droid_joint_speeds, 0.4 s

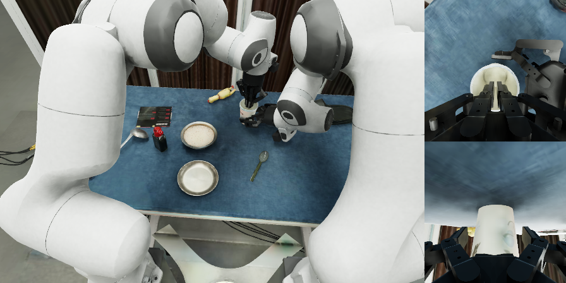R joints 19 33 -12 -128 126 129 -21, 588 -83 37, 56 66 -50, -76 64 0, 76. L joints -16 37 -15 -97 12 132 -42, 590 -79 95, 0 1 -100, -64 -77 -1, 6. Camera -149 17 746, 64 4 -77, 6 -100 0

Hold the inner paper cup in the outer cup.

[0.00, 0.00, 0.00, 0.00, 0.00, 0.00, 0.00, 0.11, 0.00, 0.00, 0.00, 0.00, 0.00, 0.00, 0.00, 0.93]
